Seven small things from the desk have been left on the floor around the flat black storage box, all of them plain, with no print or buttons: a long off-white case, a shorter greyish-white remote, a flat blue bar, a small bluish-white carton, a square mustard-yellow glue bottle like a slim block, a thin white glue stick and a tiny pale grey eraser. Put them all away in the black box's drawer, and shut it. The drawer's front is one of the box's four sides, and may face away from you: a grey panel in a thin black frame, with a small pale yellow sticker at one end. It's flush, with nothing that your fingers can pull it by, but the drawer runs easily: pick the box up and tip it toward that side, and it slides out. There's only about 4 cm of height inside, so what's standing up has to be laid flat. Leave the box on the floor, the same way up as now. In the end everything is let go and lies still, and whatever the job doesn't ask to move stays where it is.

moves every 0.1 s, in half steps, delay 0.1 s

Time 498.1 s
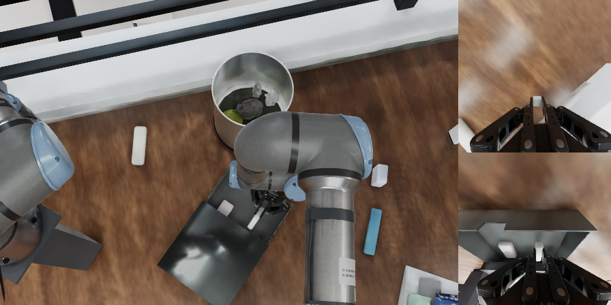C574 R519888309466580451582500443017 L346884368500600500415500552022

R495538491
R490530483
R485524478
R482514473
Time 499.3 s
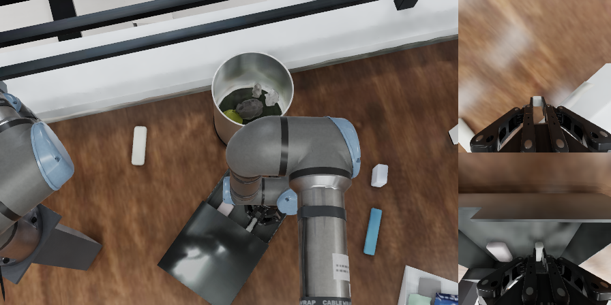C574 R513894301466580451582500443017 L346884368500600500415500552022

R489508485
R495506491498500501514
R497502495498500501510
R498500497498500501510
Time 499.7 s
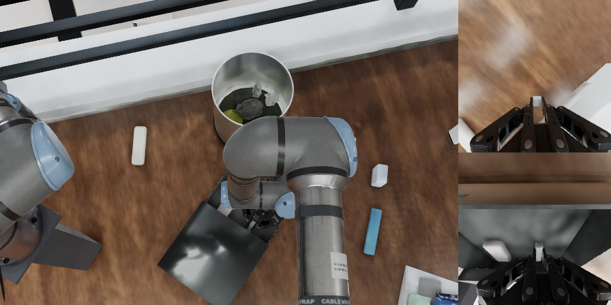C574 R512895299466580451582500443017 L346884368500600500415500552022

R498500497500500500510
R502492503500500500509
R505484509
R510476513
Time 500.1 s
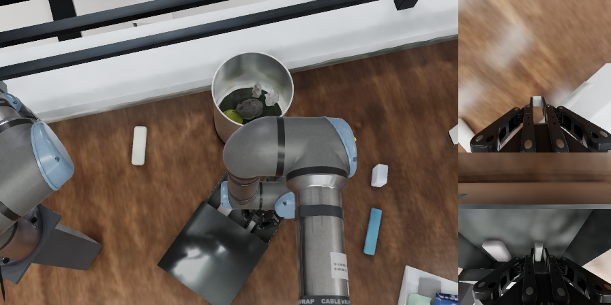C574 R512895298466580450582499443026 L346884368500600500415500552022

R513468518
R513464518
R512460516
R508458514
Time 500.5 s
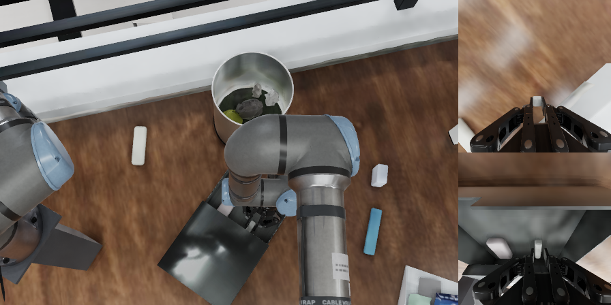C574 R513892300466580450582499443027 L346884368500600500415500552022

R506456510
R505456509
R504456507
R503456505501500502521
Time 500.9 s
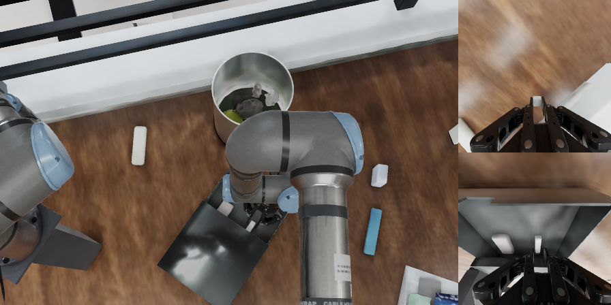C574 R513887301466580450582499443027 L346884368500600500415500552022

R503456505501500502521
R503456505501500502521
R503456505500500500521
R502466503500500500511
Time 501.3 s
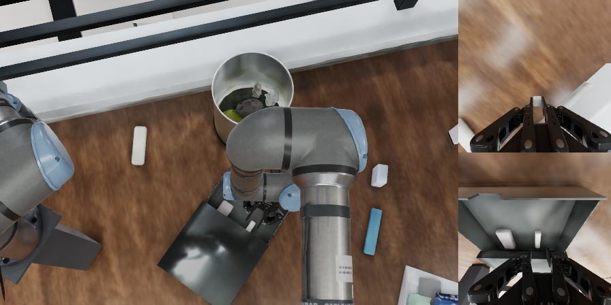C574 R514882301466580450582500443043 L346884368500600500415500552022

R502476503
R502484503
R502490503
R502494503
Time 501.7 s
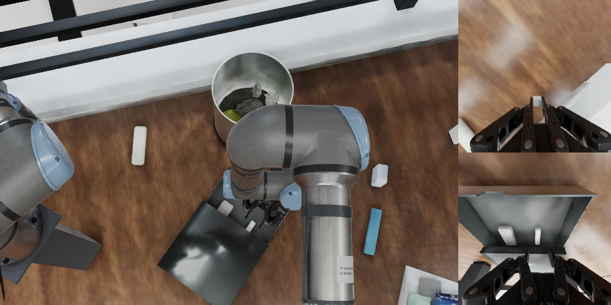C574 R514879301466580450582500443048 L346884368500600500415500552022

R501496502
R501496502
hold
hold
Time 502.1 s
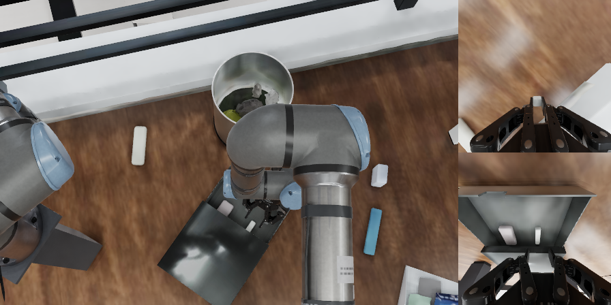C574 R514879302466580450582500443048 L346884368500600500415500552022

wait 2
R519502517508498493500
R560502558525494474500
R601494601540492457500
R611488614544492452500
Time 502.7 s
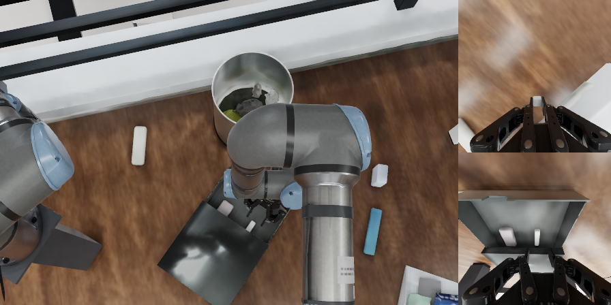C574 R518879305471584454583498444048 L346884368500600500415500552022

R590488594536494461500
R559490563524496473500
R532492537513498486500
R514496517507500492500
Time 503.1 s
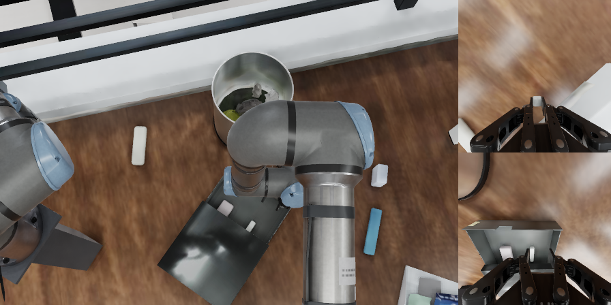C574 R528877316486593466584493446048 L346884368500600500415500552022

R507498508
R502500503
hold
hold
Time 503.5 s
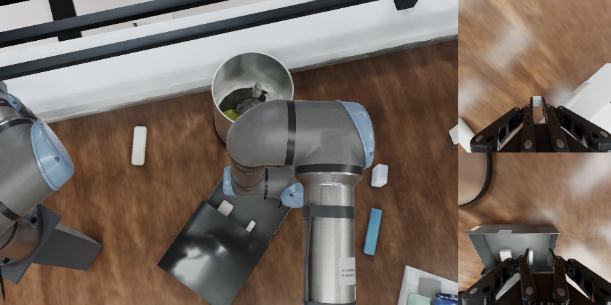C574 R529877317488594468584492446048 L346884368500600500415500552022

hold
R506504506502500499500
R522516527508500491500
R552532558520500479500
R584548595533500465500
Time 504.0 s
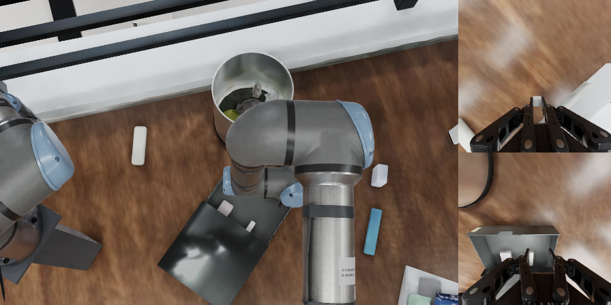C574 R531878319490595470583492445048 L346884368500600500415500552022

R615556630547502450500
R643552658559508439500
R663538677572514429500
R677514682581520424500
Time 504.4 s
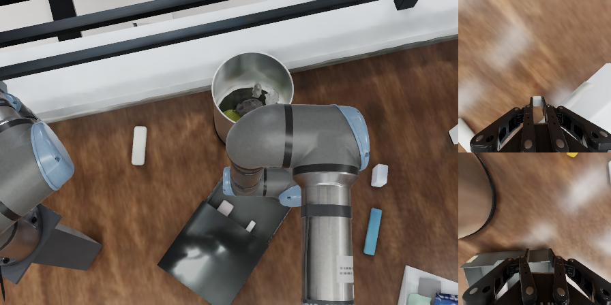C574 R543883333507599487581486443048 L346884368500600500415500552022

R681486673587528423500
R678456651590534423500
R668434621588538429500
R651420587583540436500
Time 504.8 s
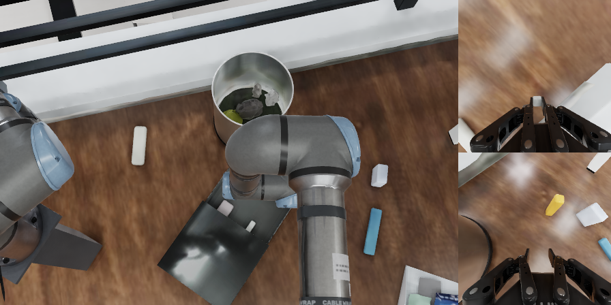C574 R564883355539590519570485430048 L346884368500600500415500552022

R628416556575540446500
R602424529563534457500
R573442511547526469500
R547462501530518480500
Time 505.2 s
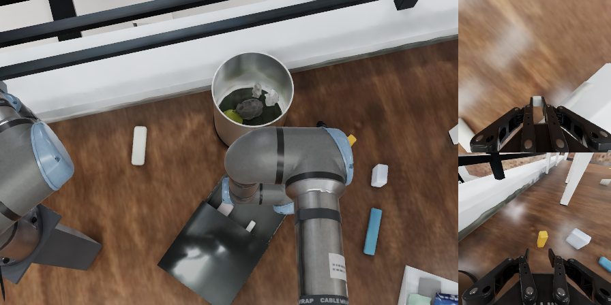C574 R582872364564567538553496416048 L346884368500600500415500552022

R526480497519510489500
R513492495509506495500
R507498496
R502502496
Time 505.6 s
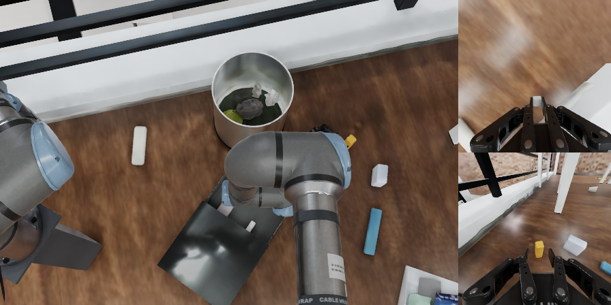C574 R585869364569561540550500413048 L346884368500600500415500552022

R502502496
R501504497
R501504497
hold
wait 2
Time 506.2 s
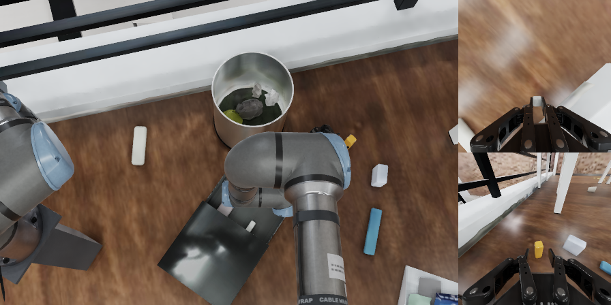C574 R585870364569561539549500413048 L346884368500600500415500552022

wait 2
R503508501500494500500
R506516499500488500500
R510522497502482499500
R511528496502478499500
R511530496502476499500
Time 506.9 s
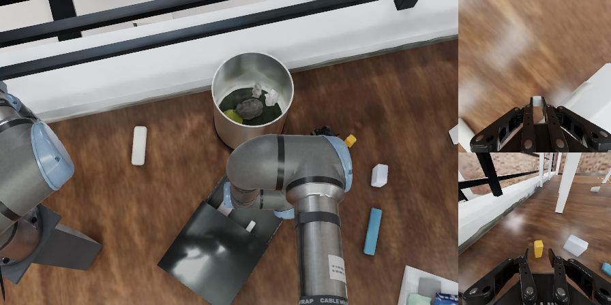C574 R586871364567561542553500415048 L346884368500600500415500552022

R514532497500474500500
R512532498500474500500
R513534499500474500500
R515532503500478500500
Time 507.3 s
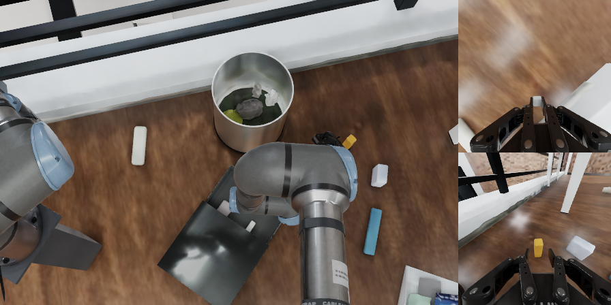C574 R587876363562561550562500422048 L346884368500600500415500552022

R516532504500484500500
R519530510502490499500
R520528514502494499500
R521526516
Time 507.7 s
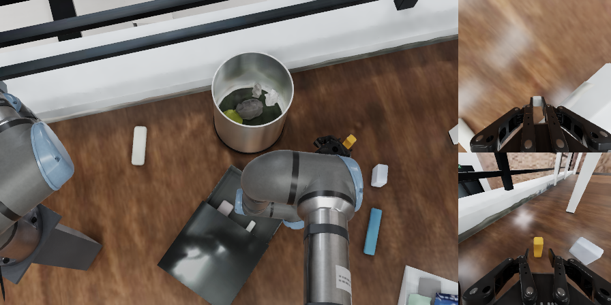C574 R589879364559561553567500426048 L346884368500600500415500552022

R522526518
R522524518
R521524520
R519520517
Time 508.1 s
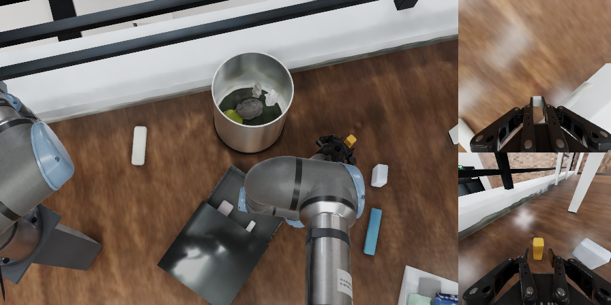C574 R592883366559560554568501426048 L346884368500600500415500552022

R515518514
R510512510
R507508508
R505504504500500500460
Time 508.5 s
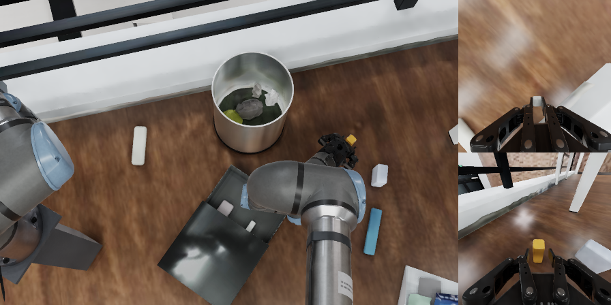C574 R594885368559560554568501426048 L346884368500600500415500552022

R501502502500500500460
R500500500500500500460
hold
R500500500500500500463
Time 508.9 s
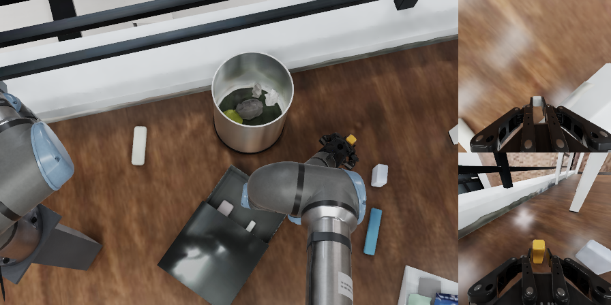C574 R594885368559560554568501426026 L346884368500600500415500552022

R500500500500500500474
R500490500500500500474
R500480500500500500474
R500470500
